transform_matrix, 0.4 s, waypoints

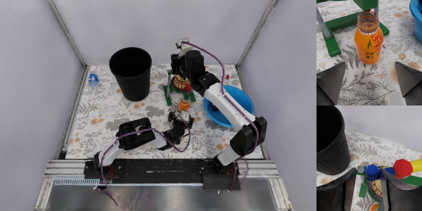R 433 -71 347, 89 36 -27, 37 -93 1, 43. L 293 -123 75, 96 -28 -4, -29 -96 -2, 86. Camera -177 8 961, 51 1 -86, 1 -100 -1
right matrix: 0.248 0.374 0.894 0.433 0.111 -0.927 0.357 -0.071 0.962 0.011 -0.271 0.347; gripper: 0.043
left matrix: 0.036 -0.286 0.958 0.293 -0.030 -0.958 -0.285 -0.123 0.999 -0.019 -0.043 0.075; gripper: 0.086

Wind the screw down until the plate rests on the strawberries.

right matrix: 0.214 0.366 0.906 0.438 0.091 -0.931 0.354 -0.074 0.973 0.006 -0.233 0.361; gripper: 0.042
left matrix: 0.035 -0.286 0.958 0.293 -0.030 -0.958 -0.285 -0.123 0.999 -0.018 -0.042 0.075
